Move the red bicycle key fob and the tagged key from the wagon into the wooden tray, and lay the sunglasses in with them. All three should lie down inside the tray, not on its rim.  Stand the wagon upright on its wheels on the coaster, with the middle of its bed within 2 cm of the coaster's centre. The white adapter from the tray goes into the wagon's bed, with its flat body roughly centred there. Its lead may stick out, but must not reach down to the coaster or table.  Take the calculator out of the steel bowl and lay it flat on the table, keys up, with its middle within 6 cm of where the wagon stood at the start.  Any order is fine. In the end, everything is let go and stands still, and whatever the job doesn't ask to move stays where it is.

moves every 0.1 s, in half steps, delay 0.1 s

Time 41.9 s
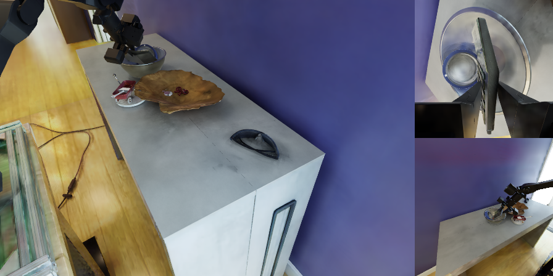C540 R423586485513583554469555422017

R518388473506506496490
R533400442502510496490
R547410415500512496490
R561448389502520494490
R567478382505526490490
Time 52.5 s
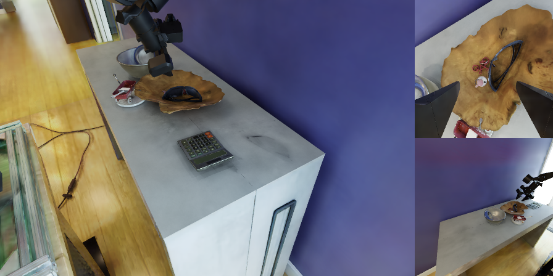C540 R465579432525588541521536409075

R494458492500500500509
R496470494
R500486496
R500494498
hold
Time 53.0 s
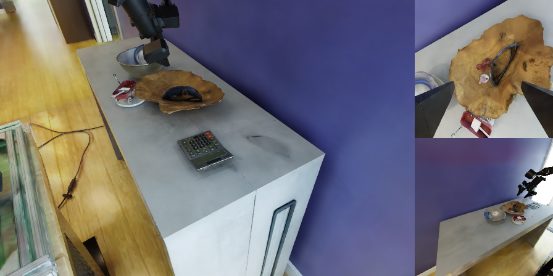C540 R464571431525588541521536409086

hold
hold
hold
hold
hold
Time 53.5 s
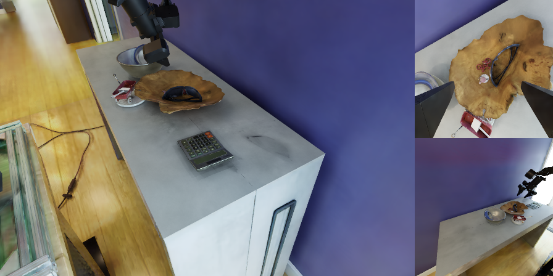C540 R464571431525588541521536409086

hold
hold
hold
hold
hold
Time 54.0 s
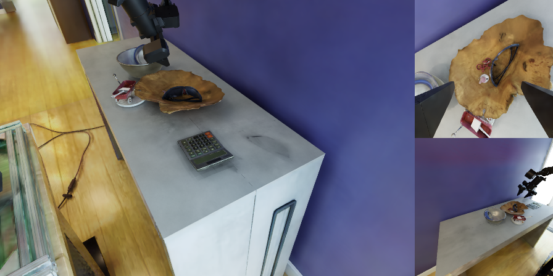C540 R464571431525588541521536409086

hold
hold
hold
hold
hold
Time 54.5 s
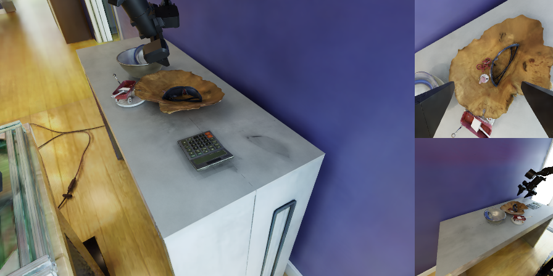C540 R464571431525588541521536409086

done
